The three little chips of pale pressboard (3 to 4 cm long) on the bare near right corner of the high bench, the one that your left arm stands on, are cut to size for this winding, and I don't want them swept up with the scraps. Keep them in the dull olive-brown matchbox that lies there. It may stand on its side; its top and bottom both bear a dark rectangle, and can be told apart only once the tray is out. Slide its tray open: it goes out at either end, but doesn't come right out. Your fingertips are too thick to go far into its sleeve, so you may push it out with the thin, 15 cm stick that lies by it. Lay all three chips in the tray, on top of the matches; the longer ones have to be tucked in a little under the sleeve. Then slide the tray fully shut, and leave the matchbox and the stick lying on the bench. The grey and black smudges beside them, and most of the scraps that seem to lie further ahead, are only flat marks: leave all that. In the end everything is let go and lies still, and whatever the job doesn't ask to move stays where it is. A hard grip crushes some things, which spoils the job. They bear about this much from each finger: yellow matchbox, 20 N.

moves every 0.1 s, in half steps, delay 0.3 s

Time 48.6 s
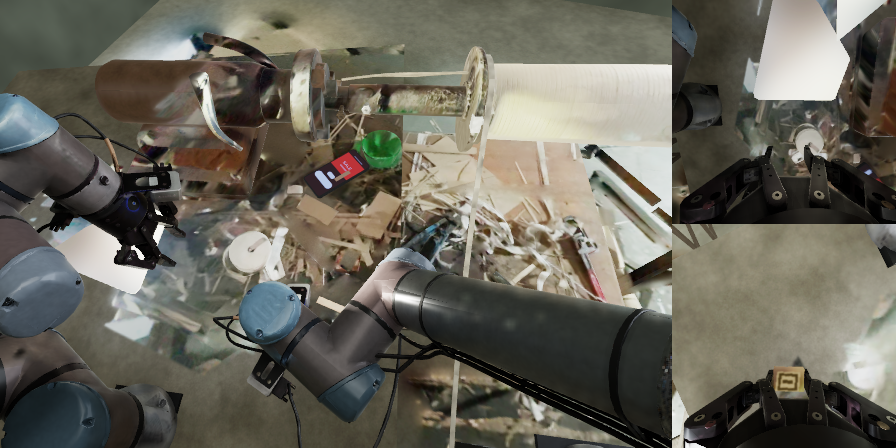C561 R473694279500600500415501553048 L419650319517598498515500599051

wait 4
R500502500498500500514
R500502500498500500514
R500502500498500500514
R502502498500500500514
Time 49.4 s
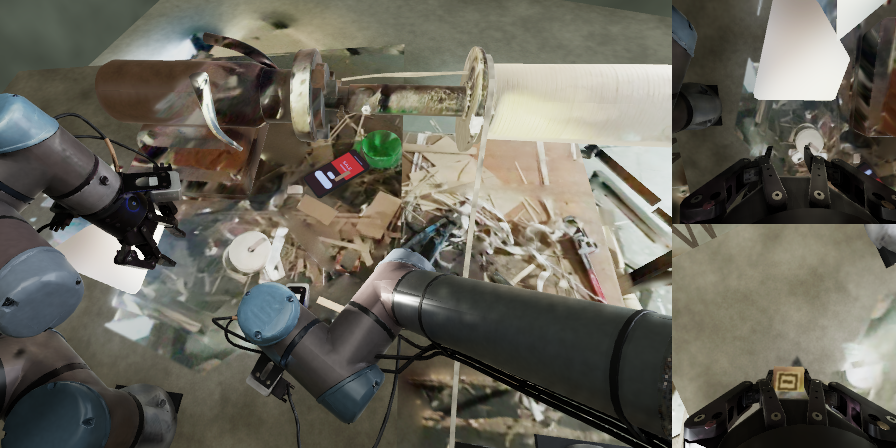C561 R472694280500600500415500553048 L419650319517598498515500599051

R502484498500500500508
R502464498
R509434510
R513408523
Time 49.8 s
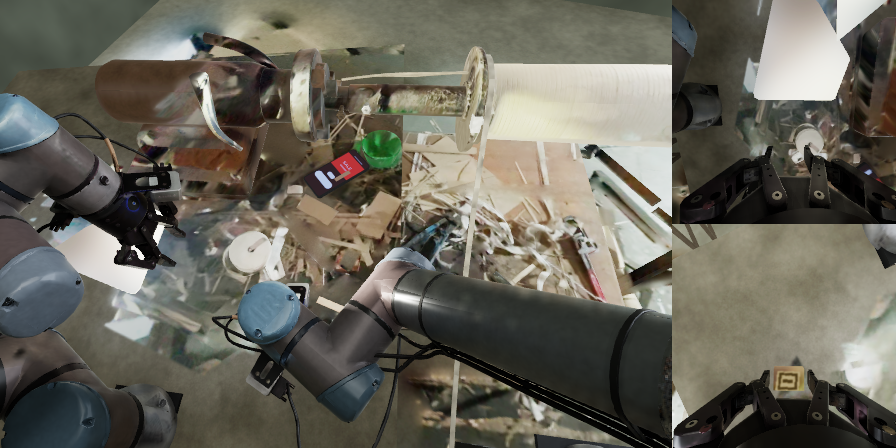C561 R472694280500600500415500553062 L419650319517598498515500599051

R520400533
R524400539
R520424531
R513448521
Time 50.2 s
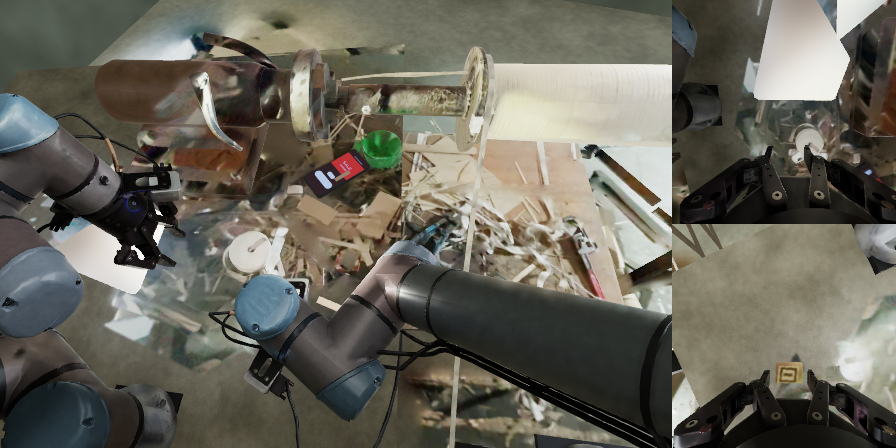C561 R473686281500600500415500553062 L419650319517598498515500599051

R507470512
R502484506
R502494502
hold
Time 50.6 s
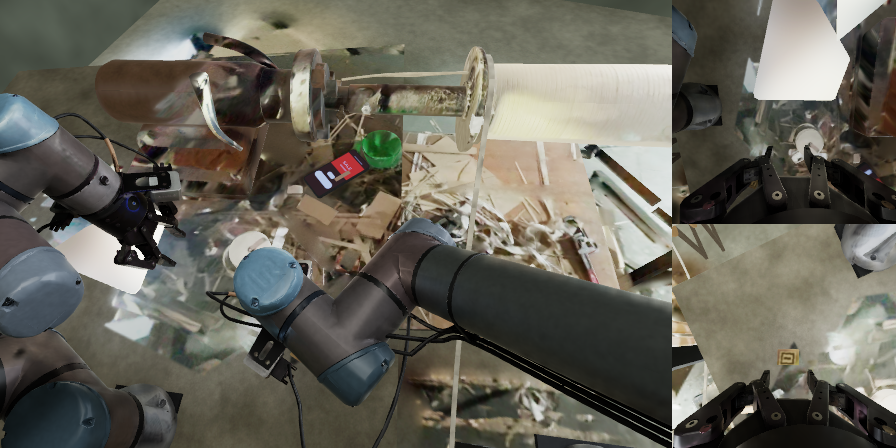C561 R475677284500600500415500553062 L419650319517598498515500599051

hold
R500506498
R498506498
R498506498
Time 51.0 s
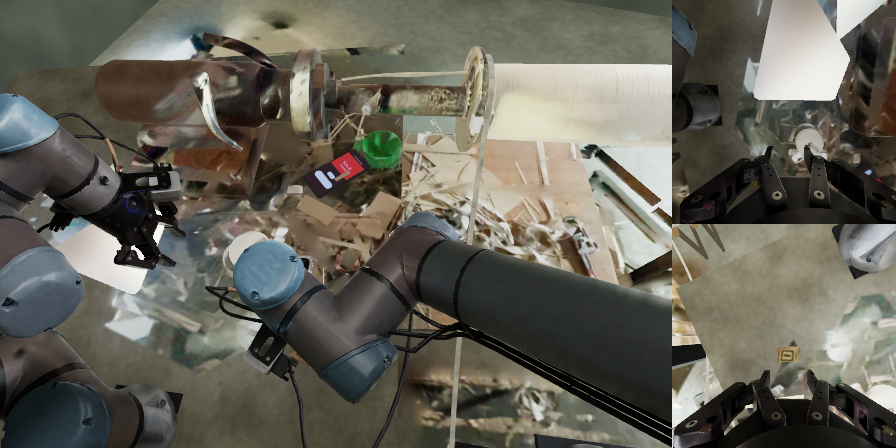C561 R476676285500600500415500553062 L419650319517598498515500599051

R500506498
R500504498
hold
hold
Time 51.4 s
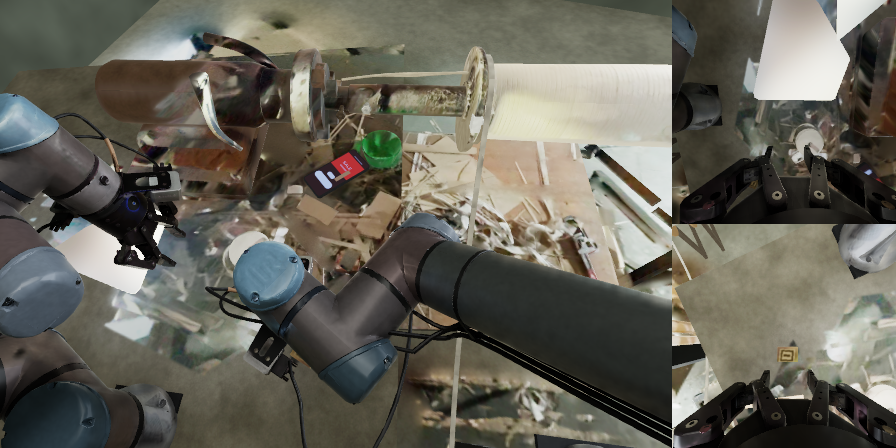C561 R476676285500600500415500553062 L419650319517598498515500599051

hold
hold
hold
hold
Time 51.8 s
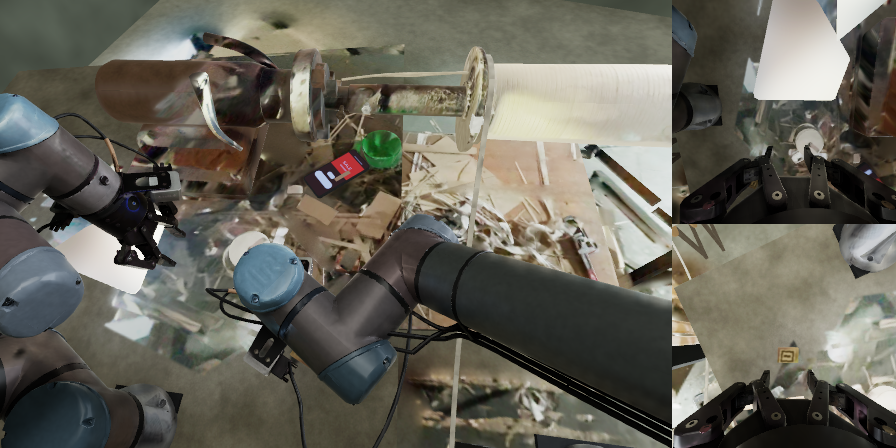C561 R476677285500600500415500553062 L419650319517598498515500599051

hold
hold
hold
hold
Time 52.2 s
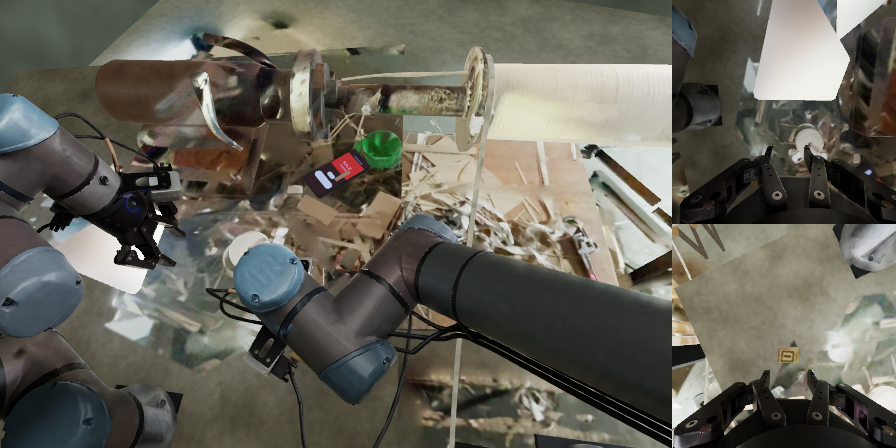C561 R476677285500600500415500553062 L419650319517598498515500599051

hold
hold
hold
hold
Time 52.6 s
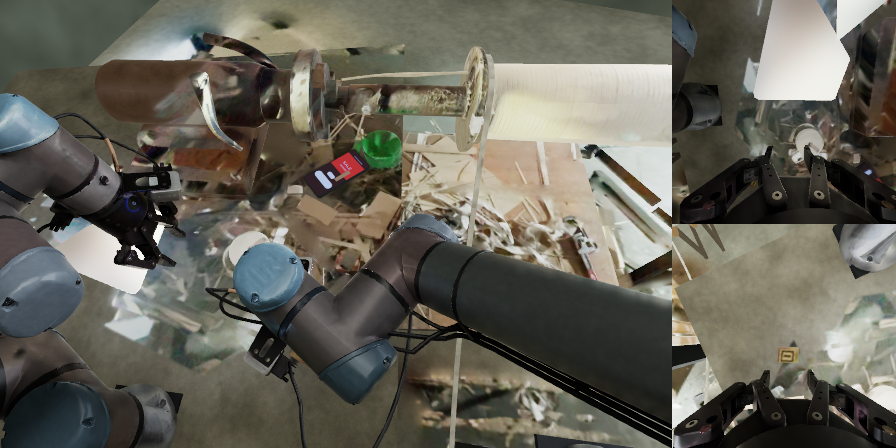C561 R476677285500600500415500553062 L419650319517598498515500599051

done
